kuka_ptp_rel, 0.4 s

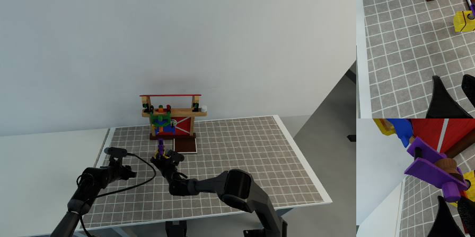R joints 66 124 -70 64 -44 15, 357 108 104, 86 34 -39, -4 -71 -70, 16. L joints -10 61 -44 -2 47 -1, 266 250 164, 50 -13 -86, -24 -97 1, 32. Camera -101 43 889, 67 -4 -75, -6 -100 0

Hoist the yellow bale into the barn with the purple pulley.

R: PTP_REL {A1 -0.70, A2 0.32, A3 -0.02, A4 -0.68, A5 -0.01, A6 0.34}
R: GRIP(0.0)
L: GRIP(31.0)
